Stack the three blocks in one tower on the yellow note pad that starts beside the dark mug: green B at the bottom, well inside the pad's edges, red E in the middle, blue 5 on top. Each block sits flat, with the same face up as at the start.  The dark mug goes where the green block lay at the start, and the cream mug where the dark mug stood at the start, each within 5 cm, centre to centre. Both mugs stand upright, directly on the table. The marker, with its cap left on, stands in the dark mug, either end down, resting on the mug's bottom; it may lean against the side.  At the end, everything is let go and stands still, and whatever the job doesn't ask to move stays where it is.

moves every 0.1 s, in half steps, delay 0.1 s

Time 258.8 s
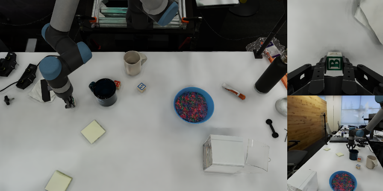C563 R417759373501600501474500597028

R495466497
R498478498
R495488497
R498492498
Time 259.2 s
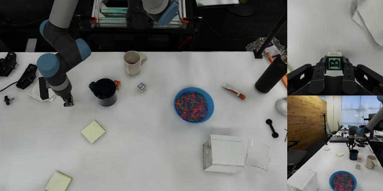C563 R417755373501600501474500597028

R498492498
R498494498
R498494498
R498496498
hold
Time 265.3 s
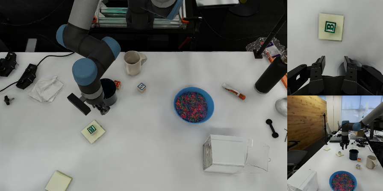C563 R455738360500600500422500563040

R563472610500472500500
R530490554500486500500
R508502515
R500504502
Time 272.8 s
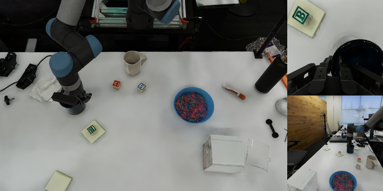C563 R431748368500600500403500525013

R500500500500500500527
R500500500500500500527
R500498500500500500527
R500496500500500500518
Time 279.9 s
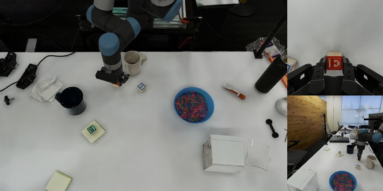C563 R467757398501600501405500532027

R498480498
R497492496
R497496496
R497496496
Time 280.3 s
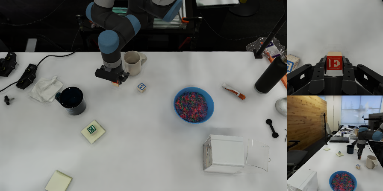C563 R467755398501600500405500532027

R498496498
R498496498
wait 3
R495498491
R480492465500508500490
R463486427500520500490
R447480391500530500490
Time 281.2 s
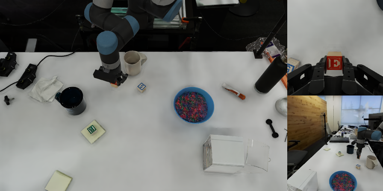C563 R465753394500600500406500534027

R437478366500536500490
R435476350500540500490
R438476345502544500490
R445478349502544500490
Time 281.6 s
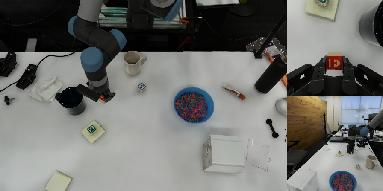C563 R454748370500600500416500555028

R453480360502540500490
R463484378500536500490
R476490407500528498490
R487496443500518498490
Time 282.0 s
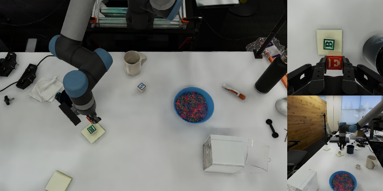C563 R445744345500600500432500573028

R496502476502508498490
R501506494
R502508500
R502508500
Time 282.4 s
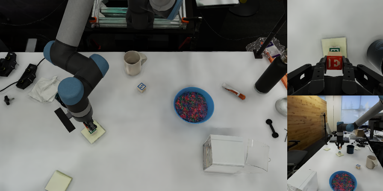C563 R444743340500600500437500577028

R502508502
R502508502
R502504502
hold
hold
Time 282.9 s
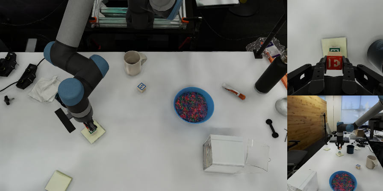C563 R444743340500600500436500577028

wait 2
R500514500
R500526500
R500534500
R500532500
R500522500
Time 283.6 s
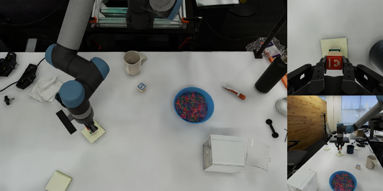C563 R444747340500600500436500577028

R500518500
R500514500
R500514500
R502510502
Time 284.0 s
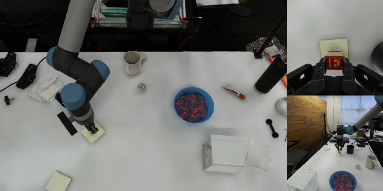C563 R444751340500600500436500577028

R502504502
hold
R500500500500500500525
R500500500500500500525
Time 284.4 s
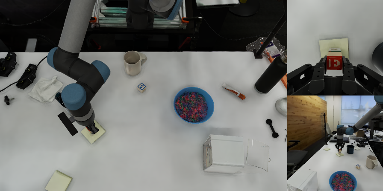C563 R444751340500600500436500577028

R500498500500500500525
R500496500500500500518
R500484500500500500506
R500472498
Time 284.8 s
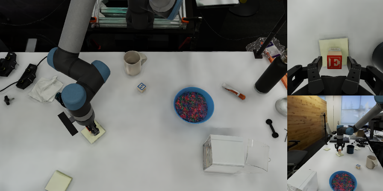C563 R444751340501600501436500577052

R498462498
R497460496
R497458496
R497456496
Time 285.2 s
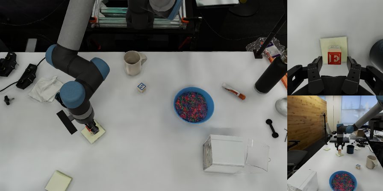C563 R444747341501600501436500577052

R497464496
R497476496
R497486496
R498488498
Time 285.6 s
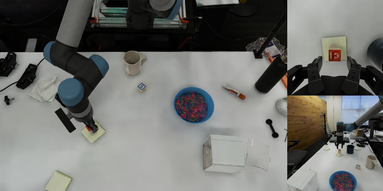C563 R444743340501600501436500577052

R498488498
R498492498
hold
hold
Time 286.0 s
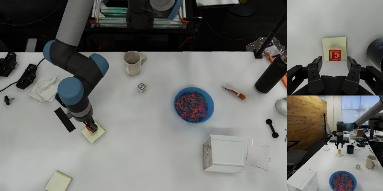C563 R444742340501600500436500577052

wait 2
R509502507
R534504523500496500500
R572508550
R609514579500492500500
R633518605500492500500
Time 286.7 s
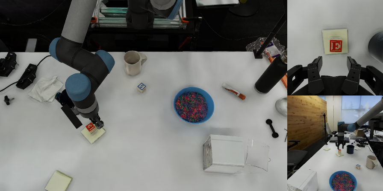C563 R452742346501600500435500576052

R647522628500488500500
R649524643500490500500
R642528651500490500500
R628528649500490500500
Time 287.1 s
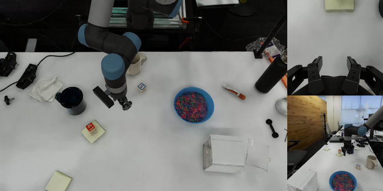C563 R477746369501600500430500572052

R605526636500490500500
R581520611500492500500
R549514573
R523508533
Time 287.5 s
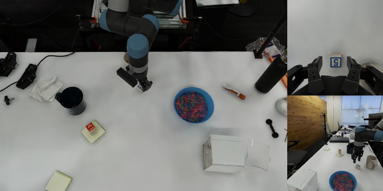C563 R495750391500600500427500568052

R505504509
hold
R502502502
R502502502
R503502504
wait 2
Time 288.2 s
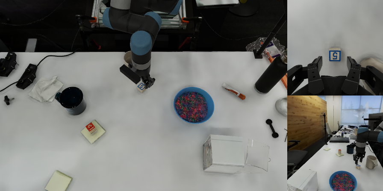C563 R497751394500600500426500568052

hold
hold
R500514500
R500526500
R500536500
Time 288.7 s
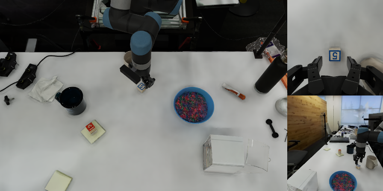C563 R497752394500600500426500568052

R500534502
R500532502
R500528502500502500500
R500522502
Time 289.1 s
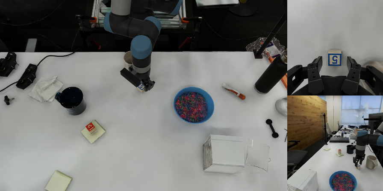C563 R497757394500600500426500568052

R500520502
R500518502
R500516502
R500510502
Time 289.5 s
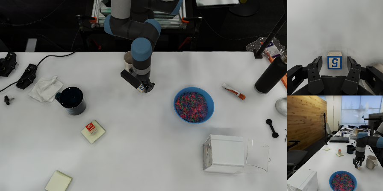C563 R497761394500600500427500568052

R500506502
R500504502
R500502502500500500460
R500502502500500500460
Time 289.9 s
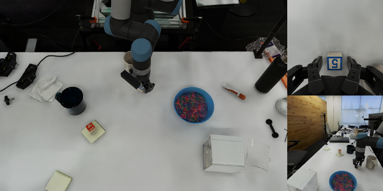C563 R497761394500600500427500568051

R500500502500500500460
R500500500500500500463
R500494502500500500473
R500494500500500500473
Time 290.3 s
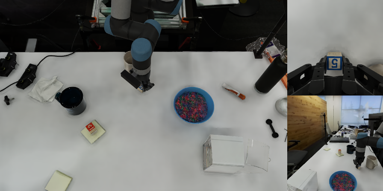C563 R497761394500600500427500568027

R500480500500500500473
R500472500
R500464498
R500464498
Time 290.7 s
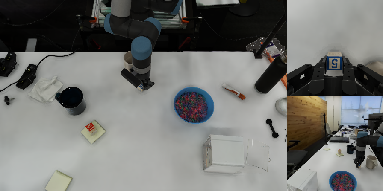C563 R497758395500600500427500568027

R499468496
R499480496
R499490496
R499496496
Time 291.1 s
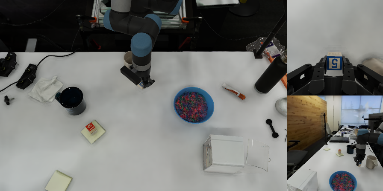C563 R497754395500600500427500568028

R499496496
R499496496
R499496496
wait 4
R492498489
R474490459500502500490
R443482420500504500490
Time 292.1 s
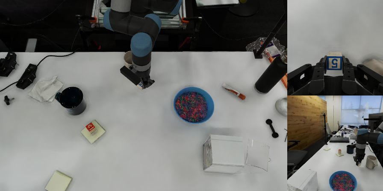C563 R496753393500600500427500568028

R413472382502508500490
R388466359502510500490
R368460348502510500490
R354458350500510500490
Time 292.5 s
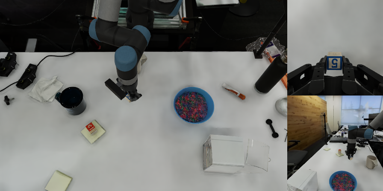C563 R481747371500600500430500572028

R348458363500510500490
R353460381500512500490
R368466405502510500490
R397474431502508500490
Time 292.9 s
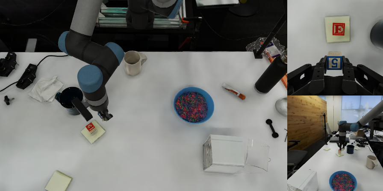C563 R455739347500600499435500576028

R433486459
R467498485
R490506500
R497508505
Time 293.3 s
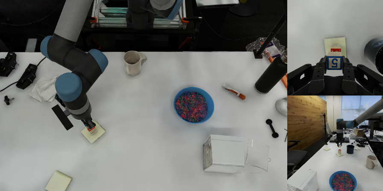C563 R444735339500600500437500578028

R498508502
R496508503
R496508503
R498506502
R500504502
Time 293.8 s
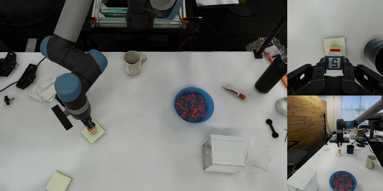C563 R444736340500600500437500578028

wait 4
R500512500
R500524500
R500534500
R500532500
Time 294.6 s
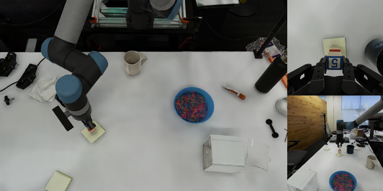C563 R444739340500600500437500578028

R500522500
R500516500
R500514502
R500514502
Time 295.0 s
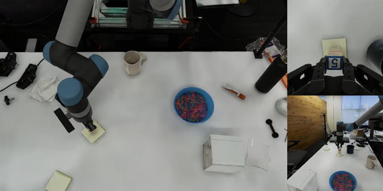C563 R443743340500600500437500578028

R500510500
hold
hold
R500498500500500500525
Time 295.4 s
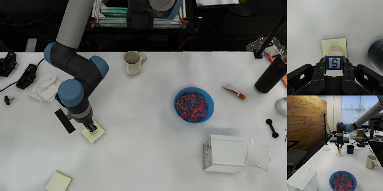C563 R444744340500600500437500578028

R500498500500500500525
R500496500500500500525
R500494500500500500518
R500482500500500500506
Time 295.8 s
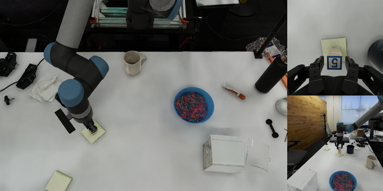C563 R444744340500600500437500578049

R498470498
R498460498
R497458496498500500488
R500458498498500500488
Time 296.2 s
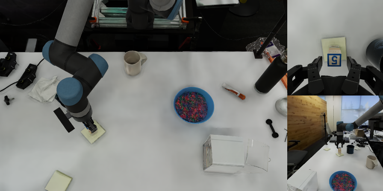C563 R444741340501600501437500578052

R497456496498500500489
R498464498
R497476496
R500486498
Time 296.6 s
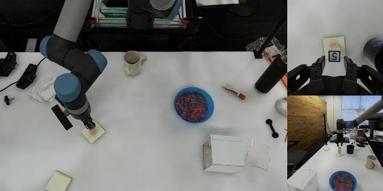C563 R444736340501600501437500578040

R500490498
R500490498
R500492498
R500492498
R500494498
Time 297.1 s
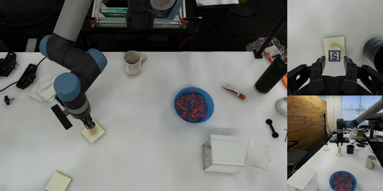C563 R444735340500600500437500578040

R500496498
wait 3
R507494509
R525484535
R553470571
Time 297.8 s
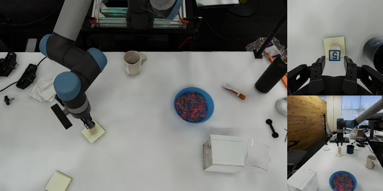C563 R444734341500600500437500578040

R581460609
R602458642
R616466669500498500500
R625482685
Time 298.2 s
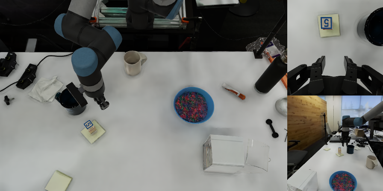C563 R458727361500600500437500578040

R628500691
R622518690500498500500
R609532676
R591540650
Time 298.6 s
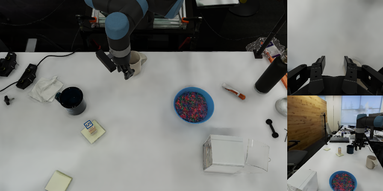C563 R480727395500600500436500577040

R570538615
R545528572
R521516533
R507508509
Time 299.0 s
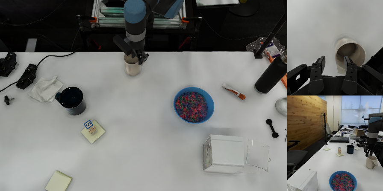C563 R492732414500600500436500577040

R502504502
R503504504
R503504504
R500504502
hold
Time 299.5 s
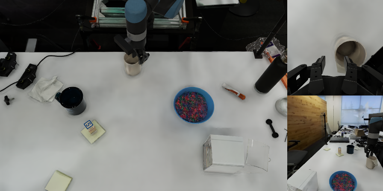C563 R492733414500600500436500577040

hold
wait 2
R500512502
R500524502
R500534500
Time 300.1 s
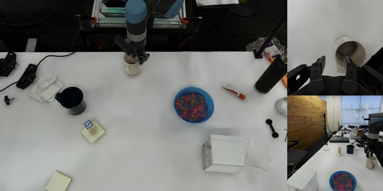C563 R492734415500600500436500577040

R498534500
R498534500
R498532502
R500528500
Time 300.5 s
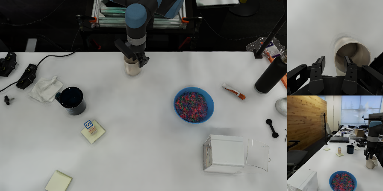C563 R492740415500600500436500577040

R500526500
R500516500
R498514500
R498512500
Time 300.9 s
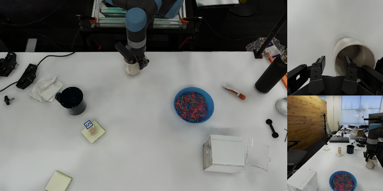C563 R492744415500600500436500577040

R500512500
R500508500
R500504500
hold
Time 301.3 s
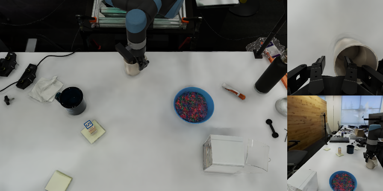C563 R492746415500600500436500577040

R500500500500498500460
R500500500500498500460
R500500500500500500461
R500500500500500500475
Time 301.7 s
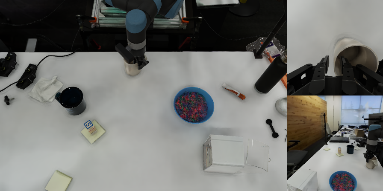C563 R492746415500600500435500576018

R500498500500500500490
R500498500500500500493
R500496500500500500493
R500496498500500500493
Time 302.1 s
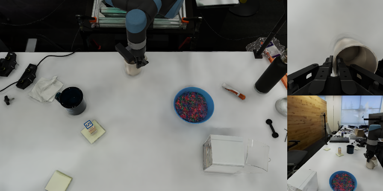C563 R492746415501600500436500577007

R498484498
R498472498
R498462498
R500464498
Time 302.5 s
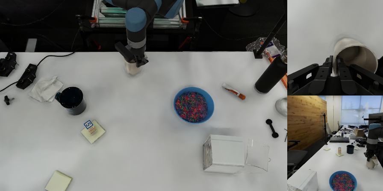C563 R492743415501600501436500577007

R499470496
R499482496
R497492496
R498496498
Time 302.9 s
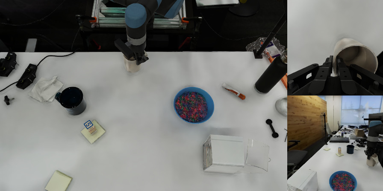C563 R492739415501600501436500577007

R500496498
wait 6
R487496482
R452486434
R407482377
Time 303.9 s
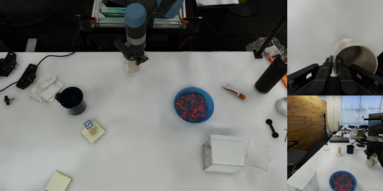C563 R491738413500600500436500577007

R368490334
R352508324
R362524347
R402526398
